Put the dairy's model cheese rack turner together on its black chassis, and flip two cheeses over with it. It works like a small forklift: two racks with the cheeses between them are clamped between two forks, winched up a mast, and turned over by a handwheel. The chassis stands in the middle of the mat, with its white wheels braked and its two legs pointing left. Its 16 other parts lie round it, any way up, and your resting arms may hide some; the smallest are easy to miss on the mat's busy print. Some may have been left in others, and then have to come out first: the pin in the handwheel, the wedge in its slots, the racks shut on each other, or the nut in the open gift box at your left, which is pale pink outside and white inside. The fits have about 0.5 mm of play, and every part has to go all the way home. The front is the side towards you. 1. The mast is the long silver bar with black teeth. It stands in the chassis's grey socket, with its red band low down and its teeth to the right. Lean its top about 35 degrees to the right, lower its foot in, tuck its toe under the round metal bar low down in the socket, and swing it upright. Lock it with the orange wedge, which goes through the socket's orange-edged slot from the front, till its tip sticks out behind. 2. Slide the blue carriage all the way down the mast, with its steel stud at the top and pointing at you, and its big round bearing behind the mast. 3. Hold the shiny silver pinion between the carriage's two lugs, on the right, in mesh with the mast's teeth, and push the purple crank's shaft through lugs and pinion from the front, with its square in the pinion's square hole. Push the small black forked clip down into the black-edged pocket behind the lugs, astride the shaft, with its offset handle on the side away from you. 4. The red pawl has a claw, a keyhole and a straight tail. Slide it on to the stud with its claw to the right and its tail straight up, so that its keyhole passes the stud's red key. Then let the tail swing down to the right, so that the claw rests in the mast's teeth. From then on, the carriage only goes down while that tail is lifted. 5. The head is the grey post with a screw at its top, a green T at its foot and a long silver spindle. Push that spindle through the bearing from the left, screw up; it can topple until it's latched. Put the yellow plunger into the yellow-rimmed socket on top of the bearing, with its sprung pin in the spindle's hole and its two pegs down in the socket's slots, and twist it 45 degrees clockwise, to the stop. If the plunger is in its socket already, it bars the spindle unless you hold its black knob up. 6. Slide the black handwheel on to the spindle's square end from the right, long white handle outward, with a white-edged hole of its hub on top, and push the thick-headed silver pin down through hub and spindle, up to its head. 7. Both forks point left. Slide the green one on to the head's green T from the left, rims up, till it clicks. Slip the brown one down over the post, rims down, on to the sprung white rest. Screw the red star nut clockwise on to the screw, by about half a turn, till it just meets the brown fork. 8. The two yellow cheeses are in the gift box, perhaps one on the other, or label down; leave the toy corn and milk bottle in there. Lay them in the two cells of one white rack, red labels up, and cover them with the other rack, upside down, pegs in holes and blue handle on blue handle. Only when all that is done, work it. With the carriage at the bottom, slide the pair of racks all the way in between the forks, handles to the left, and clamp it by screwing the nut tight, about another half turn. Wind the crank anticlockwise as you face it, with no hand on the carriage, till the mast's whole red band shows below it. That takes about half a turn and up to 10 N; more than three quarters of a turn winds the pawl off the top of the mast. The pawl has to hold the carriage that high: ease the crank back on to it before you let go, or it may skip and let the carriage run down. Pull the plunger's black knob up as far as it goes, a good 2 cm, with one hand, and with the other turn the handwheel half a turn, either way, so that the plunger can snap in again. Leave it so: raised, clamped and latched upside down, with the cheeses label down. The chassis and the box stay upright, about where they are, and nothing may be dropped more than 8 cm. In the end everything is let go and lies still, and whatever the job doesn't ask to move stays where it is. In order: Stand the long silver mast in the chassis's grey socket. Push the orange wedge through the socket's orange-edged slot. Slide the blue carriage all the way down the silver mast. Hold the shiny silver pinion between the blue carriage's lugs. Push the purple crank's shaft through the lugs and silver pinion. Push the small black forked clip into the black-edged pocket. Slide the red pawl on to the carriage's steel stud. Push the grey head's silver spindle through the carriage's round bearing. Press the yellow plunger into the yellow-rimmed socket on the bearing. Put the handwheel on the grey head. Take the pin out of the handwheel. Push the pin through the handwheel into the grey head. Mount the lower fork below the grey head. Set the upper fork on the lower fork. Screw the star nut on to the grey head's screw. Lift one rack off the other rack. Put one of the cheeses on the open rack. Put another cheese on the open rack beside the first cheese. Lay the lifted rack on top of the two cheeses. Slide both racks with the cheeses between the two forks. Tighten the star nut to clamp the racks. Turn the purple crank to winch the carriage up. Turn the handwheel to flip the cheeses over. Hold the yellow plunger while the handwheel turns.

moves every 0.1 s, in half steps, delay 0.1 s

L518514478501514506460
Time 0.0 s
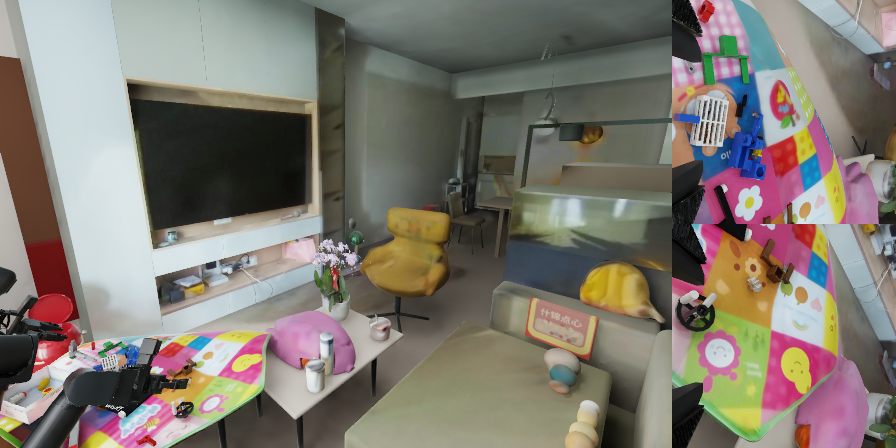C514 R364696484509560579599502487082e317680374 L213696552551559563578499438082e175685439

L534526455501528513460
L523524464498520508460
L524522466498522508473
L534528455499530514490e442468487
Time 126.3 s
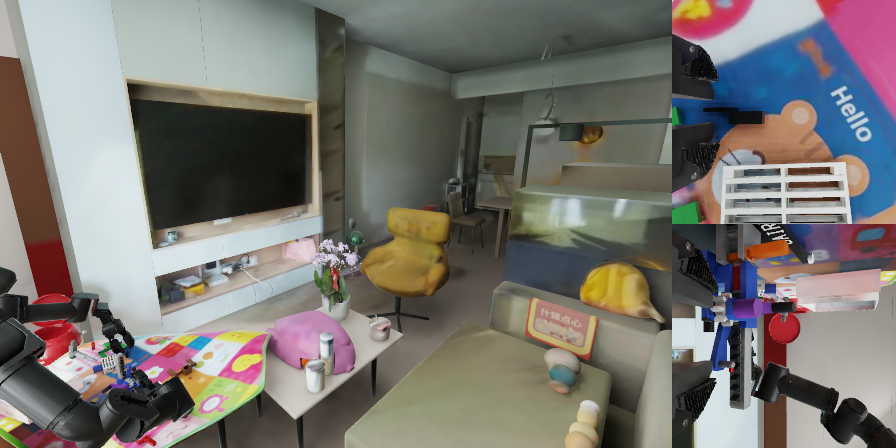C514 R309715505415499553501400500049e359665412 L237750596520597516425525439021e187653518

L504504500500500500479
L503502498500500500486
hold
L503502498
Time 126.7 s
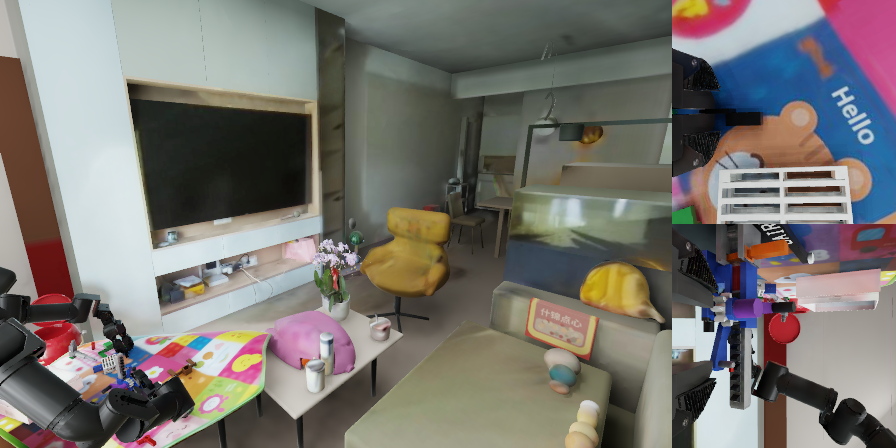C514 R309715505415499553501400500049e359665412 L238750596519597516425525439004e187653518

L503502498
L502482499
L501462497
L499450503
L499450503
L501468502
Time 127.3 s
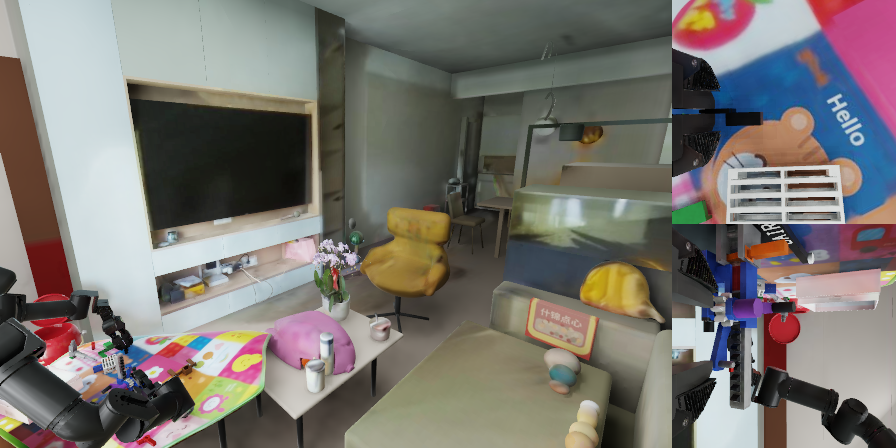C514 R309715505415499553501400500049e359665412 L238742595519597516424525439004e184651518

L500486504
hold
hold
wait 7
R500480496489504509477 L507486480505494488497
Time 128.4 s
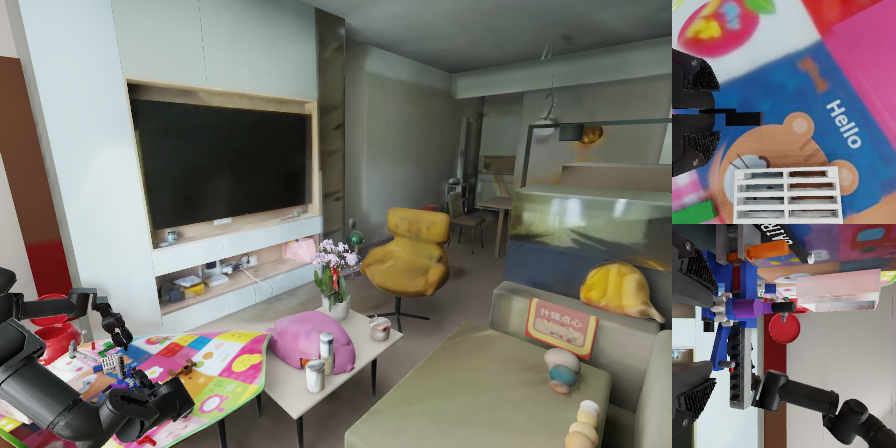C514 R309715505415499553501400500049e359665411 L238740596519597516425525439004e178651517

R502462492475508517477 L515472462510486473497
R506458487470510519482 L514474448511484471497
R504460486471510521493 L514476444509484472497
R500462484471510521500 L517474444510484469497
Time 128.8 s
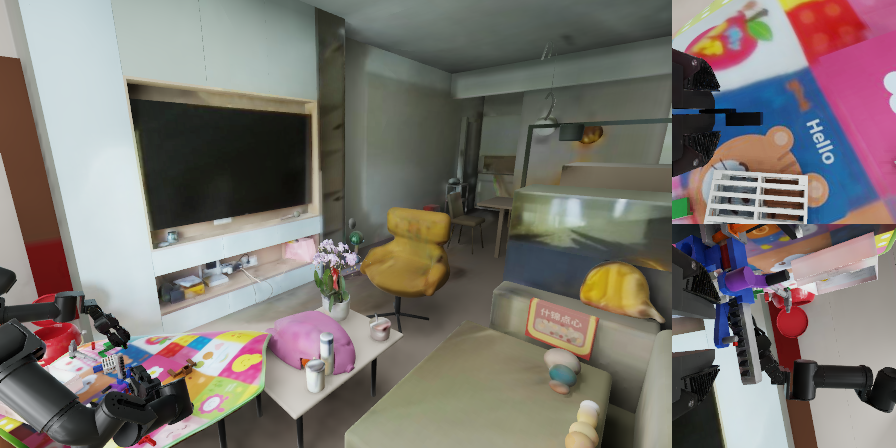C514 R309706505419498559517403520027e361663405 L242733589536589528440545434004e164652509

R502462483471508519500 L513474446511484471497
R496464489470508517500 L514476444509484472497
R487464494469506518500 L517474444508486470497
R473466497468504520500 L515474445509484472497
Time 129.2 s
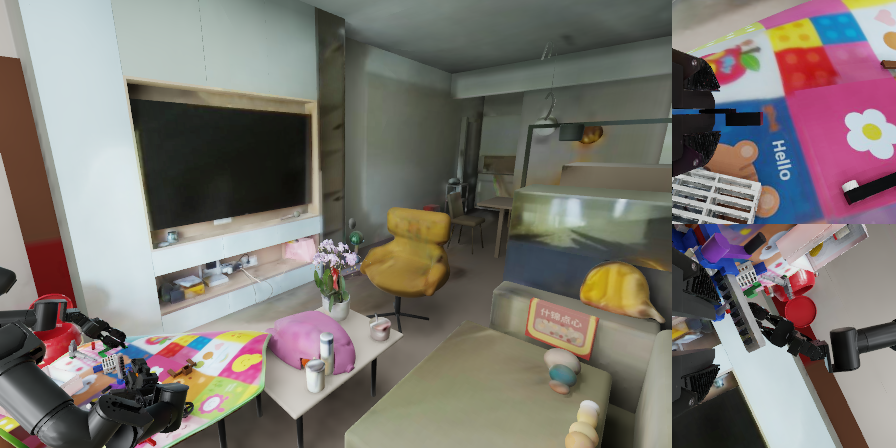C514 R310697504424500565533414538027e364657398 L246726579551576540460562433004e152651500

R465466504467504519500 L513474446509484472497
R457464506467502519500 L516476443508484470497
R456462507469502518500 L511476446509484472497
R457464509468502516500 L514476444509484472497
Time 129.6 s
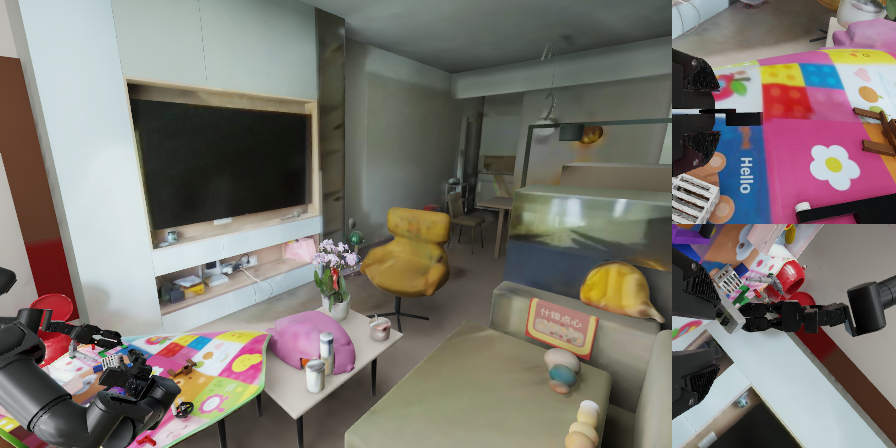C514 R303689507427505568546431555027e367651394 L249719570560559553484574435004e144649492

R458464510468500516500 L515476445509484472497e480510461
R462464515466498513500 L515476445508484470497e486516460
R466468517464498509500 L515476445508484470497
R467470519465498508500e507488508 L515476445508484470497
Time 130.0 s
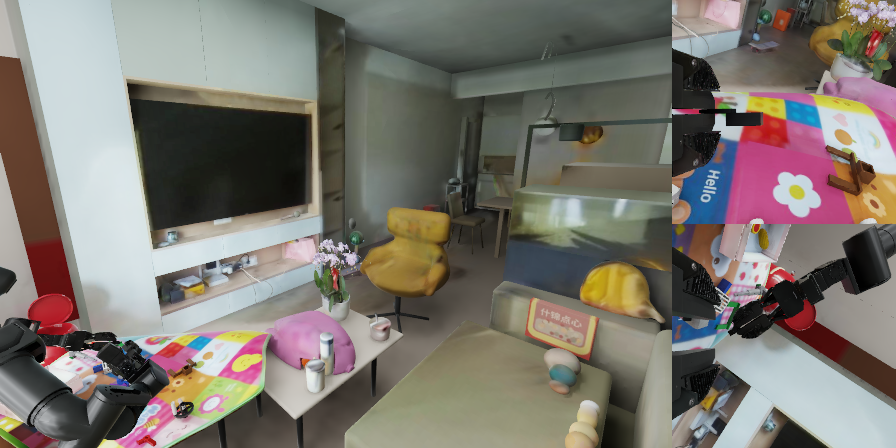C514 R297684511427516566553453570027e370646394 L252712561564540566509581442004e141651485

R465472520467498507500e503498514 L517474444508484470497
R458482531467498503500 L517474444508484470497
R448492539466498501500 L518472446508484470497
R444500543472498500500 L515480450506486474497
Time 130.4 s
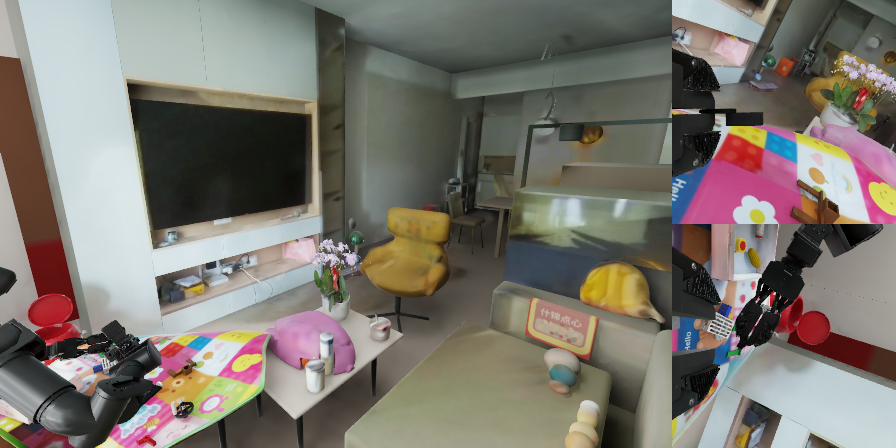C514 R289682517426531560555476580027e370648401 L255705552562520576534580451004e141657478

R444512543476496498500 L513482458506488478497
R448516539478498498500 L512484464505490481497
R471510526487500498500 L510490476502494487497
R480510521489500497500 L507494480502496492497
